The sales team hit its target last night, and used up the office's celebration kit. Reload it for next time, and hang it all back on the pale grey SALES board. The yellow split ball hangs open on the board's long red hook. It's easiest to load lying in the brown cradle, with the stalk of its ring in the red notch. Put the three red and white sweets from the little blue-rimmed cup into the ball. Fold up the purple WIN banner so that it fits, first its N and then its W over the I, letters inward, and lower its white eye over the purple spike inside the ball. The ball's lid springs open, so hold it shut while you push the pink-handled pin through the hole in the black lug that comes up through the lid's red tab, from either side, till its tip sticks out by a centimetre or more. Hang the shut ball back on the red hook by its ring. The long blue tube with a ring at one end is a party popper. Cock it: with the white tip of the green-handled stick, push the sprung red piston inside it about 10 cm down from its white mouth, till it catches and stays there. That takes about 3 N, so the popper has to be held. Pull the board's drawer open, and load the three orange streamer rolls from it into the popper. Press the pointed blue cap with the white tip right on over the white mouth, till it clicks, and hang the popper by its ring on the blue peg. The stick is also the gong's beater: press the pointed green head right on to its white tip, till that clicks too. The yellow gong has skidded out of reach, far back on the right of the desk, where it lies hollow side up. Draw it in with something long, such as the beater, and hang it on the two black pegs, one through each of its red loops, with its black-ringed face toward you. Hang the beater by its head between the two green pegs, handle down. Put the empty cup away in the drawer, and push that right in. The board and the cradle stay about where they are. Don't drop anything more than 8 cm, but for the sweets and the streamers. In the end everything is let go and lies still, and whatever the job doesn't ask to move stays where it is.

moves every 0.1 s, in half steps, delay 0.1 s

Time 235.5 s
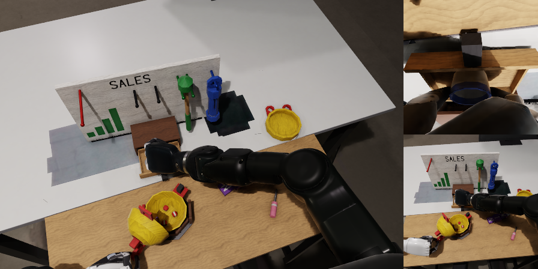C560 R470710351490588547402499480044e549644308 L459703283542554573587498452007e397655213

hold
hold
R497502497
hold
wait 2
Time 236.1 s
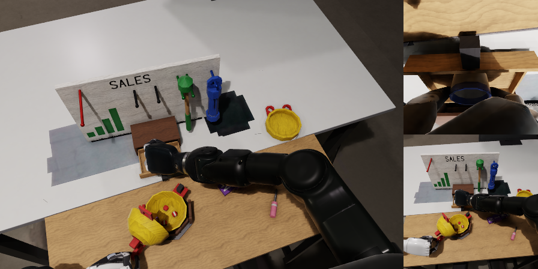C560 R469710350490588547402499479044e549644308 L459703283542554573587498452007e397655213

hold
R500500500500500500518
R500498500500500500518
R500498500500500500514
R500500500500500500506
hold
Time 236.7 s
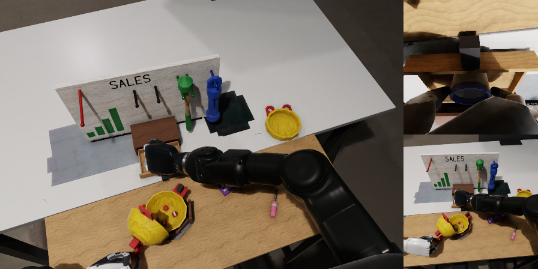C560 R469710350490588547402499479051e549644308 L459703283542554573587498451007e397655213

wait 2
R502472501
R502444501
R518432501
R533432498502504501500
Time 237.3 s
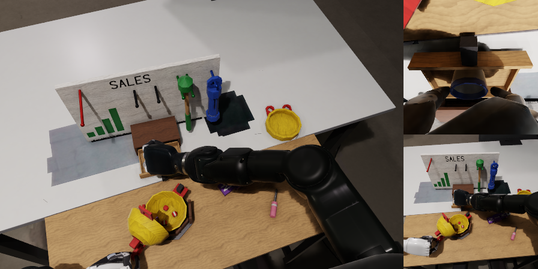C560 R470706348490588546403500478051e551641309 L459703283542554573587498451007e397655213

R557456488502508501500
R567472480502510501500
R572484477500508500500e579502514
R573488475500510500500e580516509
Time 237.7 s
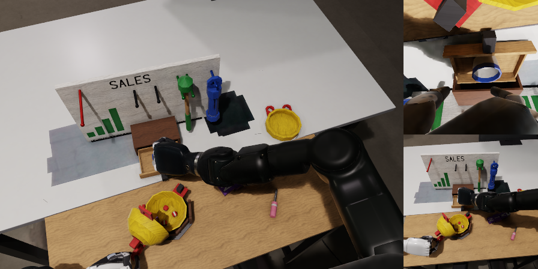C560 R479697344491587549402500482051e561634313 L459703283542554573587498451007e397655213

R577496473498516499500
R567502474498514499500
R562498475502522501500e550532497
R569500473505532497500e548556492
